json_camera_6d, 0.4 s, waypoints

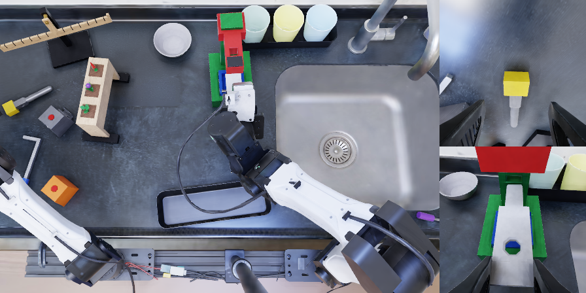R 36 -98 817, -6 -68 73, 100 -7 2, 36. L -548 -102 872, 16 12 98, -53 -83 19, 57. Camera 885, 0 -24 -97
{"right": {"position": [0.036, -0.098, 0.817], "rotation": [-0.037, -0.732, -0.680, 0.998, -0.067, 0.017], "gripper": 0.036}, "left": {"position": [-0.548, -0.102, 0.872], "rotation": [-0.835, 0.546, 0.071, -0.527, -0.829, 0.185], "gripper": 0.057}}

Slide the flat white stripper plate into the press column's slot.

{"right": {"position": [0.035, -0.100, 0.816], "rotation": [-0.033, -0.727, -0.686, 0.997, -0.068, 0.025], "gripper": 0.000}, "left": {"position": [-0.548, -0.102, 0.872], "rotation": [-0.835, 0.546, 0.072, -0.527, -0.829, 0.186], "gripper": 0.056}}
